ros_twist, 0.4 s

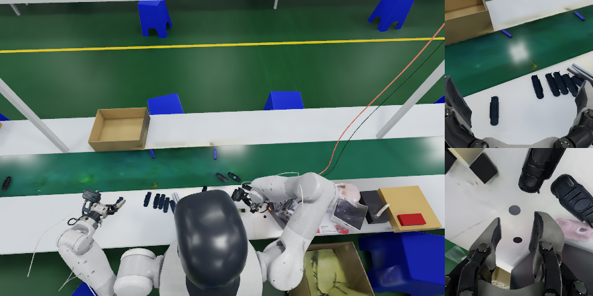R 324 -236 33, 0 0 -100, 82 -58 0, 35. L 351 451 247, 90 -34 -28, -35 -94 0, 126. Camera -102 -30 1280, 56 -3 -83, -6 -100 0

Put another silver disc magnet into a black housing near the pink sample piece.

right_twist: {linear: {x: -0.002, y: 0.002, z: -0.013}, angular: {x: 0.00, y: 0.00, z: 0.00}}
right_gripper: {position: 0.034}
left_twist: {linear: {x: 0.000, y: 0.000, z: 0.000}, angular: {x: 0.00, y: 0.00, z: 0.00}}
left_gripper: {position: 0.126}
